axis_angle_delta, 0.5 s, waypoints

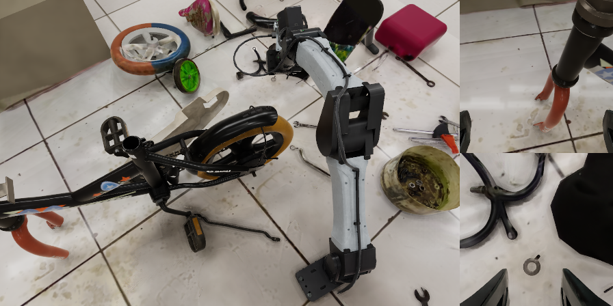R 579 -389 61, 47 -17 -87, -36 -93 -1, 39. L 276 389 304, 84 0 -54, 0 -100 0, 98. Camera 112 17 702, 37 -19 -91, -45 -89 0

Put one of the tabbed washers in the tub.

right position: 0.1 0.2 -2.8; rotation: 0.00 0.90 -0.43 2.6; gripper: 3.9
left position: 0.0 0.0 0.0
